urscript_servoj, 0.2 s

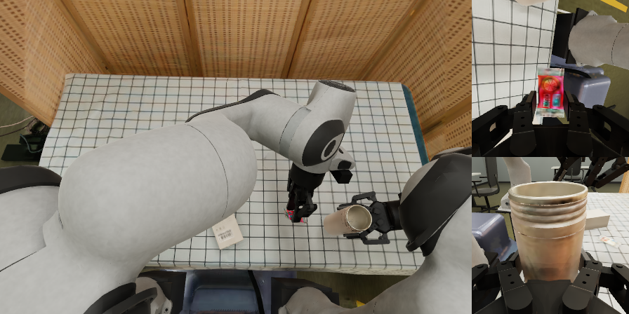R joints 6 22 -52 -141 41 77 138, 251 -316 148, -14 94 -30, 99 15 0, 63. L joints -31 15 -17 -113 -18 99 -4, 264 -165 205, -56 7 -83, -82 -16 55, 33. Camera 149 -17 863, 36 1 -93, 5 -100 1
servoj([0.1028, 0.3906, -0.9049, -2.4524, 0.7204, 1.3525, 2.4004]) # right
rq_move(66) # right
servoj([-0.5492, 0.2598, -0.2947, -1.9635, -0.3176, 1.7355, -0.0742]) # left
rq_move(155) # left

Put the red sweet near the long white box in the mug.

rq_move(186) # right
servoj([-0.5620, 0.3466, -0.2718, -1.7872, -0.3411, 1.5426, -0.3557]) # left
rq_move(255) # left
